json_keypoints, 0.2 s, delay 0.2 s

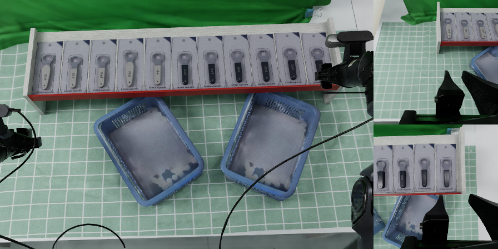R 461 -363 184, 38 -1 -93, 2 -100 2, 60. L 321 387 198, 55 -1 -83, 0 -100 1, 34. Camera 28 11 1024, 35 -1 -94, -2 -100 0
{"right": {"points": [416.1, -361.3, 294.8, 460.4, -322.8, 182.8, 462.3, -402.7, 184.6]}, "left": {"points": [254.2, 387.8, 297.5, 320.7, 360.4, 197.8, 320.6, 413.9, 197.4]}}

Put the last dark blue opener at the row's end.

{"right": {"points": [370.2, -368.5, 303.8, 414.4, -329.7, 191.7, 416.4, -410.1, 193.6]}, "left": {"points": [254.0, 387.7, 297.4, 320.5, 360.2, 197.7, 320.5, 414.1, 197.3]}}
